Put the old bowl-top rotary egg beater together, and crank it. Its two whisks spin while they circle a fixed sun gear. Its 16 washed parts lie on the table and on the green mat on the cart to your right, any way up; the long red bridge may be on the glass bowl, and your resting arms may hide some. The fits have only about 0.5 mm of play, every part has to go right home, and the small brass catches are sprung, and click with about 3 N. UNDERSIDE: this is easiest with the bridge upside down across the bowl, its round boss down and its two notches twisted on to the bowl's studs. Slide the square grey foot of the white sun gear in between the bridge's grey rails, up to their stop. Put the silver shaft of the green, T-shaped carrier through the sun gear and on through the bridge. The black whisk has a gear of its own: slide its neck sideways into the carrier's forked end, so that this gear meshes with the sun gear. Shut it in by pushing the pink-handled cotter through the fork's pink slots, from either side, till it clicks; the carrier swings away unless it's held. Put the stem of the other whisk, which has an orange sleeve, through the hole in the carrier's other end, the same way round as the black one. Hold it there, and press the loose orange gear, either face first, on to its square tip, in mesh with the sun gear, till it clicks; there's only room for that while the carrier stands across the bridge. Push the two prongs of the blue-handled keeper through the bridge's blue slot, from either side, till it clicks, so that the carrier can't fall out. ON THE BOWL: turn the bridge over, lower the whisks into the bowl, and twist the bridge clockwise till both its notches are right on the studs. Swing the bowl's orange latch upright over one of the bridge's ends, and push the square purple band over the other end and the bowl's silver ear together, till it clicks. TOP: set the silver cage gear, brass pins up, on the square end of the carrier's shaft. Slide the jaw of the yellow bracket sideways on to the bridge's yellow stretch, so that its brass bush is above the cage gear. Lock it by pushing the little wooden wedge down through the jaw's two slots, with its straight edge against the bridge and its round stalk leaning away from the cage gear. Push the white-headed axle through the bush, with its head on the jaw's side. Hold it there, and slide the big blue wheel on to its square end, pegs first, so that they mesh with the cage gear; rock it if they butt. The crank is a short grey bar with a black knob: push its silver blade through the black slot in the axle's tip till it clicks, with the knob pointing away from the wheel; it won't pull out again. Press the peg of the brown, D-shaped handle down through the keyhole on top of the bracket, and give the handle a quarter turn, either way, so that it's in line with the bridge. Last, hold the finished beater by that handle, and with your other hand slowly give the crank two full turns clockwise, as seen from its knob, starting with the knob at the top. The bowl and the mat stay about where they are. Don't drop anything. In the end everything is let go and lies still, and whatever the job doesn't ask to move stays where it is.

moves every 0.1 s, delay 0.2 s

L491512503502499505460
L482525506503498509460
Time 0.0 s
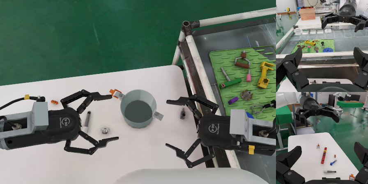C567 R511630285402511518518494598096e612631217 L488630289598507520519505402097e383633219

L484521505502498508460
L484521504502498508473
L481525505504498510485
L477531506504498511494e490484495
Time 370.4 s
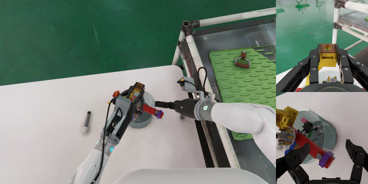C567 R524725332454580539588546509069e594624246 L500705344541518589591500458028e418662220

L502500503
L502499502
L502498501
L502498501
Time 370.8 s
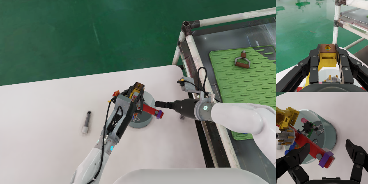C567 R524725332454580539588546509069e594624246 L500706345541520589591500458028e418662221

L502498502
L502498502
L501498501
hold
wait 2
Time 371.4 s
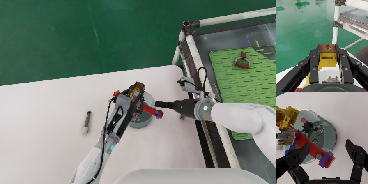C567 R524725332454580539588546509069e594624246 L500705345541520589591499458028e419662221

hold
L499499500
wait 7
L499500500500499501490
L498500500
L498500498
L499502497
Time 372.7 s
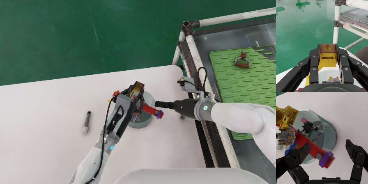C567 R524725332454580539588546509069e594624246 L500705345541520589591501458028e418662221

L498503496
L498504496
L498503496
L498503496
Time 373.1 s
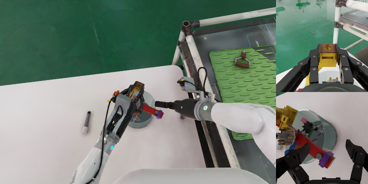C567 R524725332454580539588546509069e594624246 L500704345541519589591500458028e418662221

L497504496
L500500500
hold
hold
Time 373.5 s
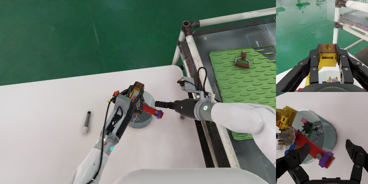C567 R524725332454580539588546509069e594624246 L500704345541519589591500458028e418662220

hold
hold
L500501499
L499502499
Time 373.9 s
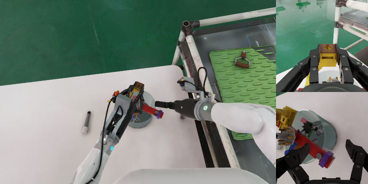C567 R524725332454580539588546509069e594624246 L499704345541520589591500459028e418662220

L499502499
L500503499
L500503499
L500503499
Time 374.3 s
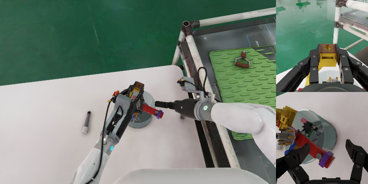C567 R524725332454580539588546509069e594624246 L499704345540520589591500459028e418662220

L501502498
L501503498
L501503498
L501504498
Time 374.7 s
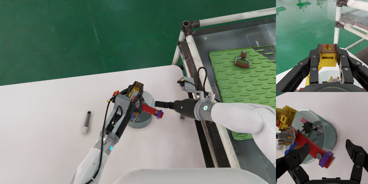C567 R524725332454580539588546509069e594624246 L499704345540520589591500459028e418662220

L502503498
L502503498
L502502497
L502502497
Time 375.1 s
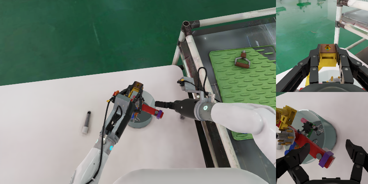C567 R524725332454580539588546509069e594624246 L499705345540520589591500459028e418662220

L502502498e499498504
Le499498504
L500500500
L500500500
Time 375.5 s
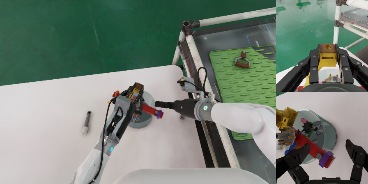C567 R524725332454580539588546509069e594624246 L500705344541520589591500458028e418662221

hold
hold
hold
L499500499
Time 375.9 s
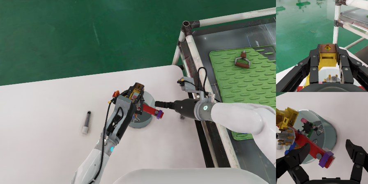C567 R524725332454580539588546509069e594624246 L500705344541520589591500458028e418662221

L498500499
L499500498
L498500498
L498500497
L498501497
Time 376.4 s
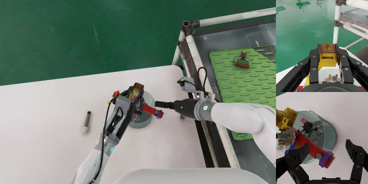C567 R524725332454580539588546509069e594624246 L499705344541520589591500459028e418662221

L499501497
L499500497
L498500496
L498501496
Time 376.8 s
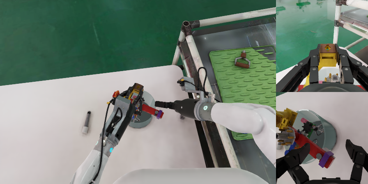C567 R524725332454580539588546509069e594624246 L499705343540520589591500459028e417662220

L498501497
L499500498e497498503
Le498498503
hold
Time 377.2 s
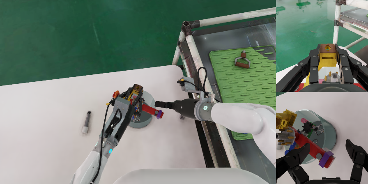C567 R524725332454580539588546509069e594624246 L498705342540520589591500459028e416662220

hold
hold
L499500497
L498500495
L497500494
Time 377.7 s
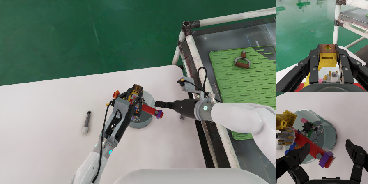C567 R524725332454580539588546509069e594624246 L498705342541520589591500459028e416661220

L497500493
L497500493
L497500493
L497500493
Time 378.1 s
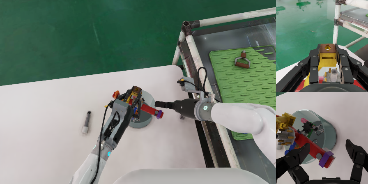C567 R524725332454580539588546509069e594624246 L497705340541520589591500459028e414661219

L497500493
L498500493
L498500493
L498500495
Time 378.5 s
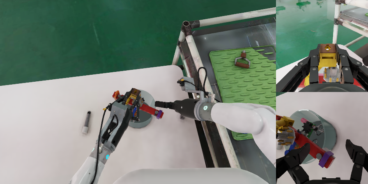C567 R524725332454580539588546509069e594624246 L496705338541520589591500459028e413661217

L498500496
L499500497
L499500497
L499500497
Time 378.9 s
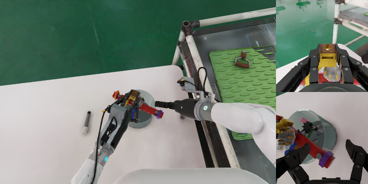C567 R524725332454580539588546509069e594624246 L495705336541520589591500459028e412661216

L499500497
L499500497
L499500497
L500500500
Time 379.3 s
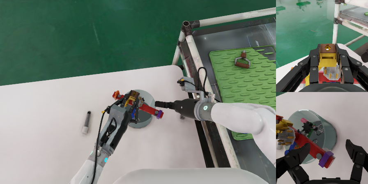C567 R524725332454580539588546509069e594624246 L495705336541520589591500459028e412661216

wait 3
L500500499500500500514
L500500499500500500512
L500500500500500500510
hold
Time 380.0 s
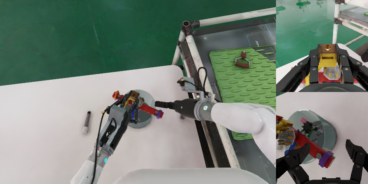C567 R524725332454580539588546509069e594624246 L495705335541520589591500459032e412661216

hold
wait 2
L497498495
L495497490501500499500
L494499487
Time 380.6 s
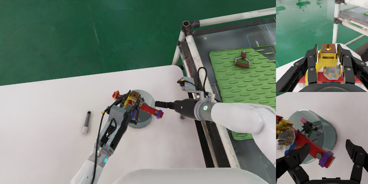C567 R524725332454580539588546509069e594624246 L495705335541520589591500459038e411661215

L495502487501501500500
L496500490
L497501494
L497501494
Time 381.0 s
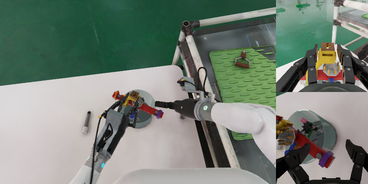C567 R524725332454580539588546509069e594624246 L493703331541518589591499458038e409661213

L497500493
L496501491501500500500
L497501491
L498503494
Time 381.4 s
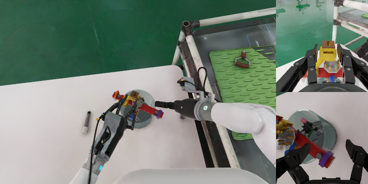C567 R524725332454580539588546509069e594624246 L492703330541517589591500458038e408660211

L498502498
hold
L500501498
L500501498
